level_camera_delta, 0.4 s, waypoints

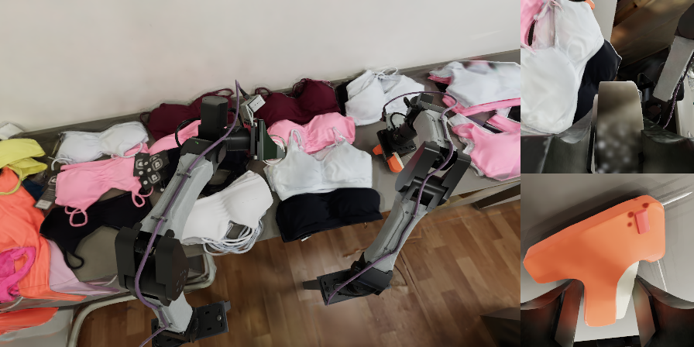R 491 786 441, 5 99 15, 97 -8 21, 51. L 51 560 330, 96 23 17, 29 -71 -64, 23. Camera 802, 0 90 43, 100 0 0

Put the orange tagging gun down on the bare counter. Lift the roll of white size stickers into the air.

R510493504502500497524 L518490507503504492477
